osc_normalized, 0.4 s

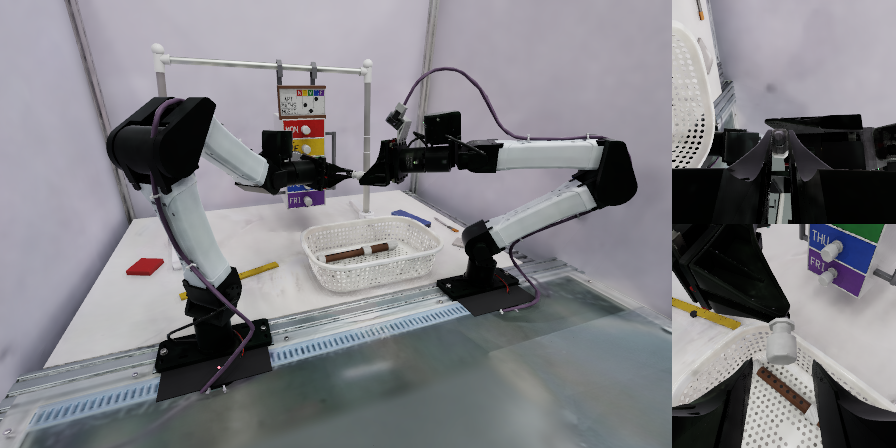R 190 -84 249, 73 67 -15, 67 -74 -7, 44. L 232 -39 251, 35 -93 -10, 0 -10 99, 9. Camera -499 243 456, 86 -30 -40, -33 -94 0

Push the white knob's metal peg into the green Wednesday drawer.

[0.047, 0.046, -0.018, 0.000, 0.000, 0.000, 0.00, 0.000, 0.000, 0.000, 0.000, 0.000, 0.000, 1.00]
